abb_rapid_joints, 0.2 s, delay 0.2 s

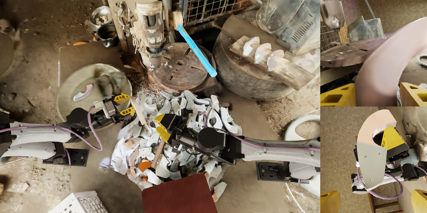R joints 84 102 73 24 17 101, 99 43 436, 38 92 -9, -19 -2 -98, 66. L joints -60 78 22 64 1 9, 194 163 395, 48 -86 15, -85 -51 -15, 39. Camera -81 0 1021, 39 7 -92, 7 -100 -4
T_ROB_R: MoveAbsJ [84.4,101.8,72.7,23.6,17.1,101.5], vmax, fine, tool0;
T_ROB_R: g_MoveTo 65.9;
T_ROB_L: MoveAbsJ [-59.7,77.8,22.2,64.4,0.9,8.6], vmax, fine, tool0;
T_ROB_L: g_MoveTo 39.4;

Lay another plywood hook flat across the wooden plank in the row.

T_ROB_R: MoveAbsJ [83.8,110.4,81.2,26.4,18.4,100.4], vmax, fine, tool0;
T_ROB_R: g_MoveTo 78.2;
T_ROB_L: MoveAbsJ [-59.7,77.8,22.2,64.2,0.9,8.6], vmax, fine, tool0;
T_ROB_L: g_MoveTo 0.0;
